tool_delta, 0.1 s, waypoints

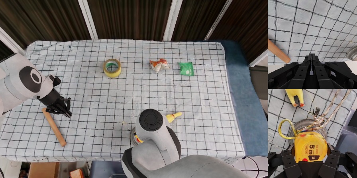R 46 790 113, 0 100 0, 33 0 -94, 64. L -315 745 210, 36 86 -36, 92 -27 28, 1. Camera 866, -1 91 41, 100 1 0

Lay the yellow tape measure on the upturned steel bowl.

R499493510500500500460 L533434474507501471499
